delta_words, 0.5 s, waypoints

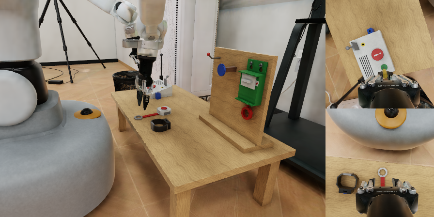R -81 287 771, -13 99 -7, -48 0 87, 48. L -102 232 1129, 24 97 7, -97 24 -7, 13. Camera 559, 0 36 93, 100 0 0

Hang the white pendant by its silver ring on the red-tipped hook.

R left 16 down 30 near 11 tipaway 0 open 1 L left 3 up 17 near 6 tipaway 0 close 13
